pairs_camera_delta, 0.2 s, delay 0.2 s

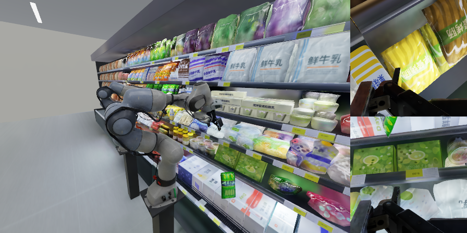R 273 82 887, 39 78 49, -56 -22 80, 88. L -126 -72 1542, 32 23 92, -58 -72 38, 88. Camera 993, 0 -96 -27

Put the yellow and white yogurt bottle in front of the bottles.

R: grip=+1 | L: position x=+37 y=-1 z=-60 rotation rx=-23.3 ry=+7.7 rz=-21.4
